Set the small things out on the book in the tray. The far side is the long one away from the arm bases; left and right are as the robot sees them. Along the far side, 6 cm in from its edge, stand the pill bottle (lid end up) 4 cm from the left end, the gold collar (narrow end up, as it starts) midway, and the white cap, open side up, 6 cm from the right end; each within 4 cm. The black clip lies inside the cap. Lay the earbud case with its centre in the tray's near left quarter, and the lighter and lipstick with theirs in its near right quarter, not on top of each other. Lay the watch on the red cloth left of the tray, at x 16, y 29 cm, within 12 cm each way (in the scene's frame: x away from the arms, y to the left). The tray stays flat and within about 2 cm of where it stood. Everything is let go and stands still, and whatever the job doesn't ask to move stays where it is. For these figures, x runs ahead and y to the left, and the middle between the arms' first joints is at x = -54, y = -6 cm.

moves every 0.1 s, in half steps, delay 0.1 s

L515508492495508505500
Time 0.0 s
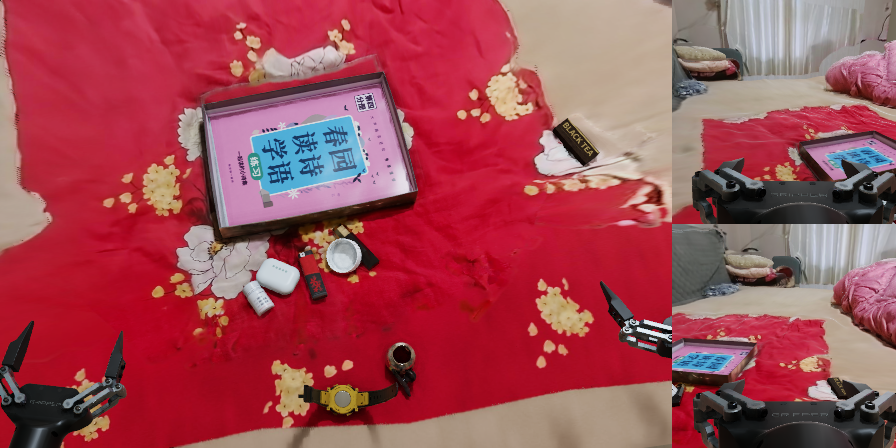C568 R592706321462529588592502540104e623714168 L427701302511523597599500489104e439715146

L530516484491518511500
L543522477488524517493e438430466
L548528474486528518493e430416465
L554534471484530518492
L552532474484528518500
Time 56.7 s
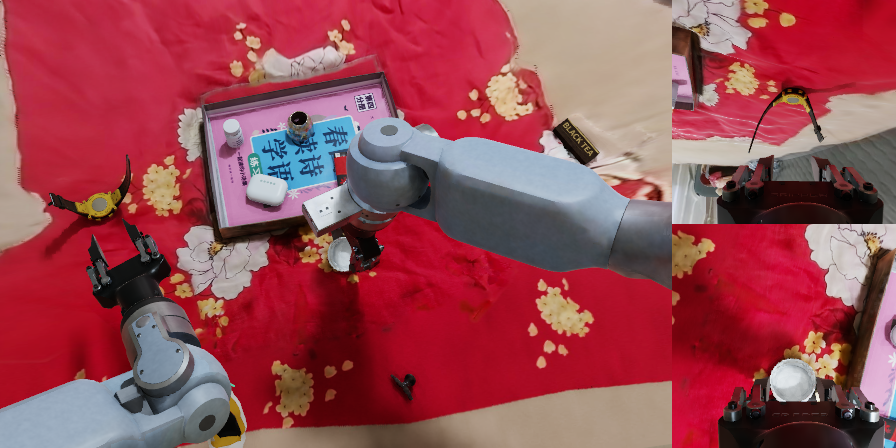C568 R504748337485599501455492589050e593648297 L427716336453543577415500448041e396639235

R498442500e501454496
R502462502
R500488498
R503502494
R502502496
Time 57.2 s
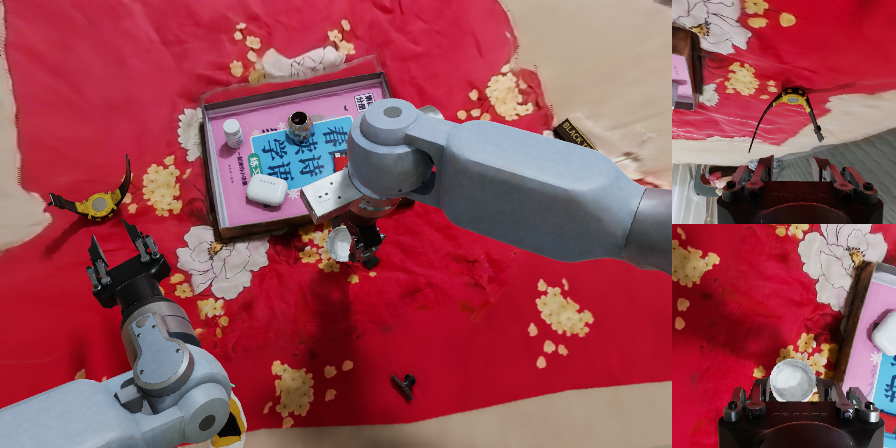C568 R504741337485599501455492589050e594643296 L427716336453543577415500448041e396639235

R502502496
hold
R502494516499510504490
R503486539499520508490
R504478561500528514490
R503478569500530516490
R505484571500532516490
R503488573500534518490
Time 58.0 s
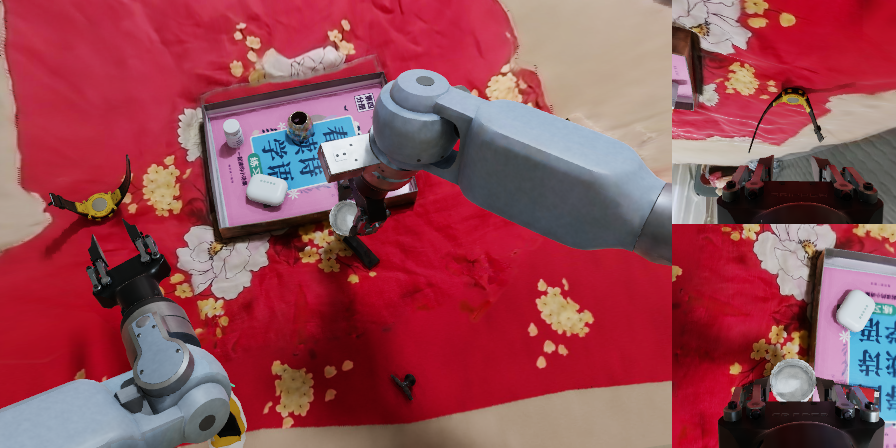C568 R505737350474597505477489597050e597646296 L427716336453543577415500448041e396639235

R505492573498534518490e508512499
R507496573498534516490e504510501
R510500576500532514490
R507502571500532516490
R509504572500534516490
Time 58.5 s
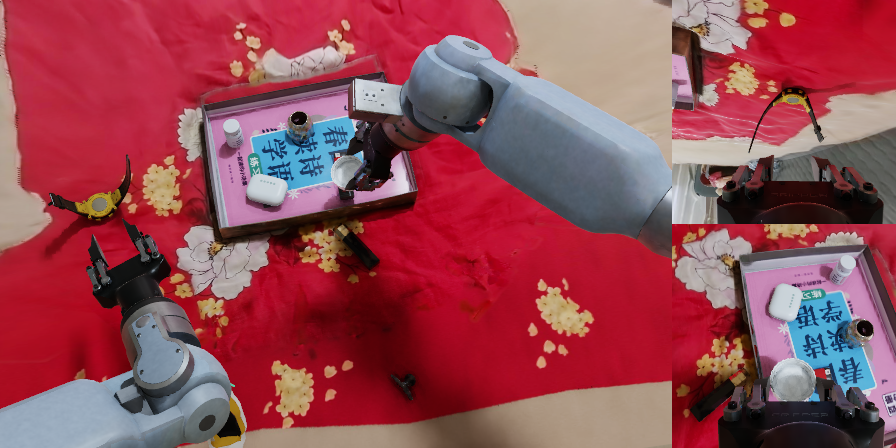C568 R506736367462592512508490599050e598651296 L427716336453543577415500448041e396639235

R507504571500534518490
R507508569498534518490e492518501
R509510572498534516490e486514502
R511514574500530514490
R505518569500530516490
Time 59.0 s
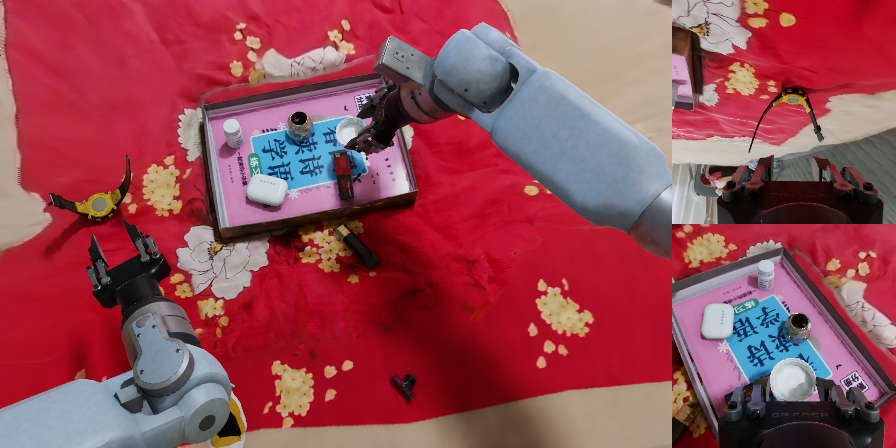C568 R507738385454586523538495592050e596658296 L427716336453543577415500448041e396639235

R506528565500530514490
R502530561498528514490
R501538542499520510490
R504542529501512506490e480516501
R500536512501504504490e486506502
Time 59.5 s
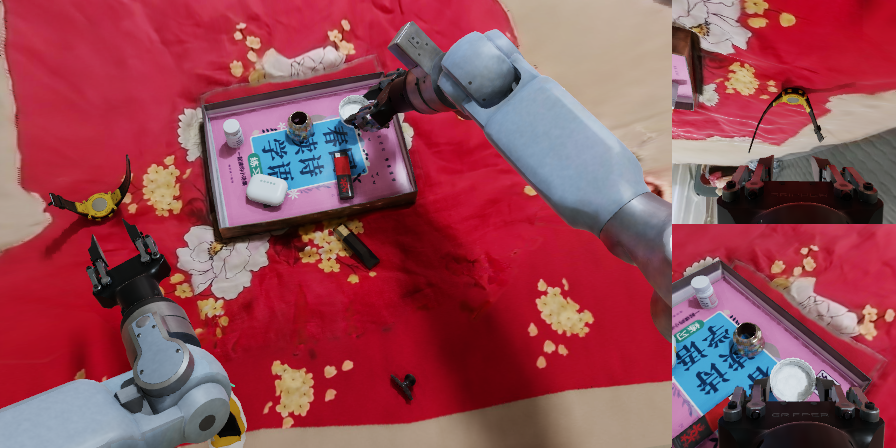C568 R508747397451581532557502582050e591666297 L427716336453543577415500448041e396639235

R505530507
R499514506502500500514
R498506504502500500511
R496498503502500500508
R498498502
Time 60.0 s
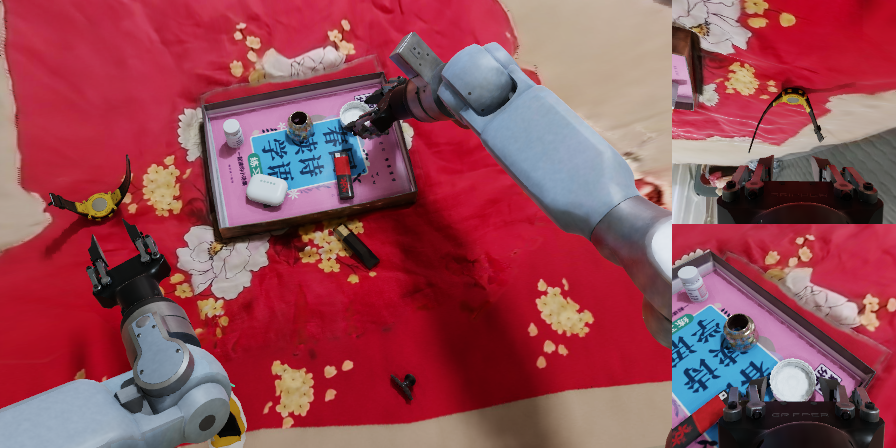C568 R509751397451581533557501582059e590667297 L427716336453543577415500448041e396639235

R496498501
R498498502
R500498502
R504478499
R509458495
R513436494
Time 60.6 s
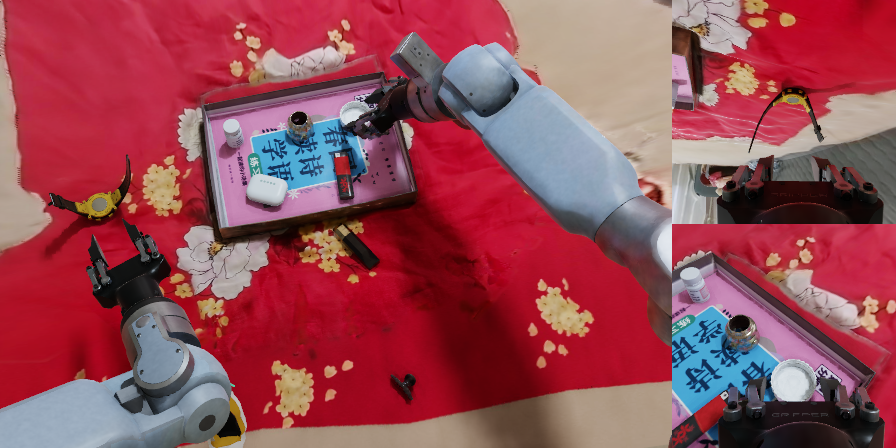C568 R510748397451581533557501582059e592666296 L427716336453543577415500448041e396639235

R511430489
R505456493e518462500
R499486496e502478502
R502504498
hold
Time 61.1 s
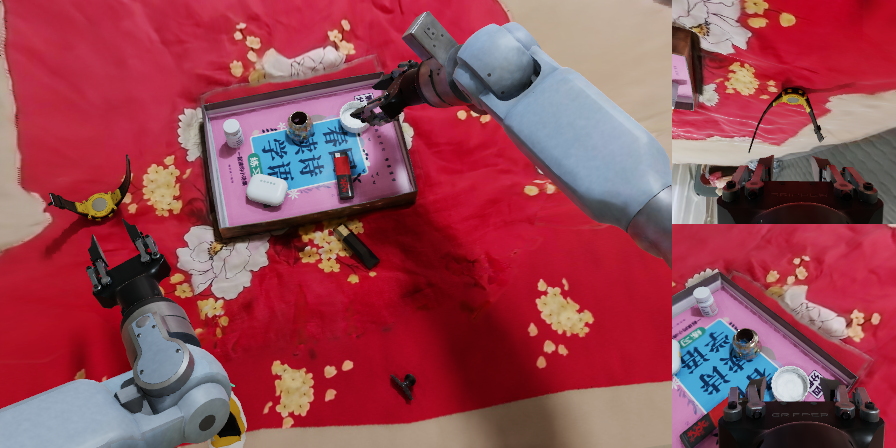C568 R511739396451581533557501582059e598659296 L427716336453543577415500448041e396639235

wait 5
R501500476498502500500
R502500450496506498500
R501502432494508497500
R494502425494506499500
R501504426496504498494
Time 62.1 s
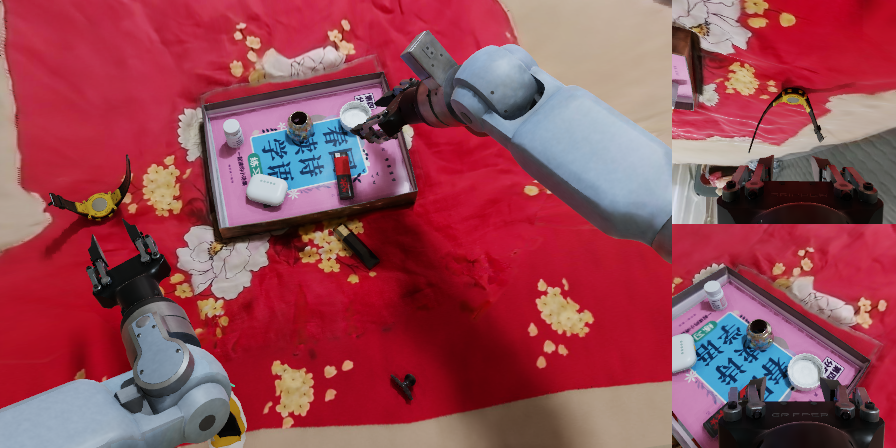C568 R511739385454582534562502579059e605656294 L427716336453543577415500448041e396639235

R505504428495504495494
R503506426495506495494e530466488
R503502430497506496500
R503502428496506498500
R501502428494506499500
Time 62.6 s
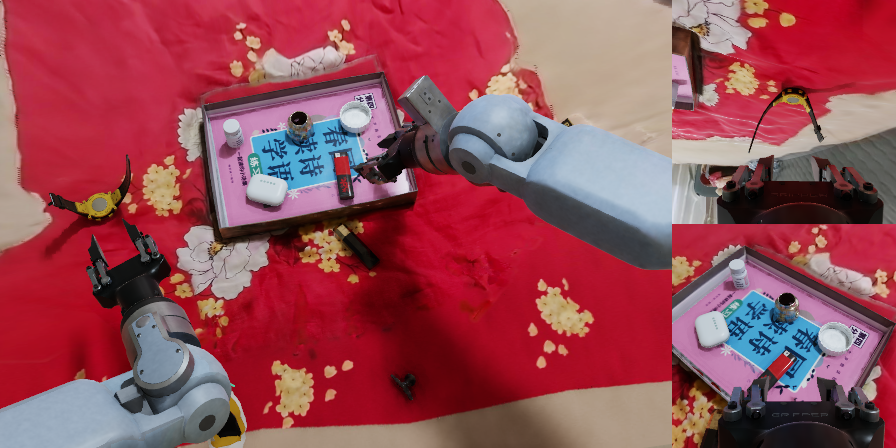C568 R513739369459584535567502574053e614650291 L427716336453543577415500448041e396639235

R499502425494504497494e520472488
R501504428494506497494e513464492
R503498432496506498494
R505502432496506498500
R501502458
